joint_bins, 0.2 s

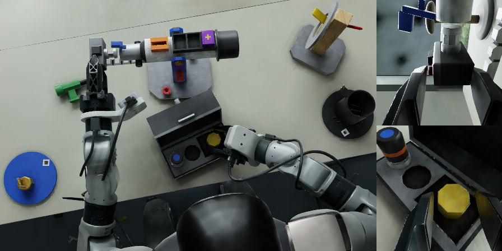R joints 1 -51 29 -33 28 23 18, 217 -46 28, 47 74 -49, 85 -53 2, 40. L joints -14 28 -8 -22 66 13 -24, 384 153 167, 99 -14 -1, -1 1 -100, 40. Camera 77 42 933, 20 -4 -98, -21 -98 0

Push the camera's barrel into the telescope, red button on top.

128 128 128 128 128 128 128 121 127 125 124 126 133 131 126 0
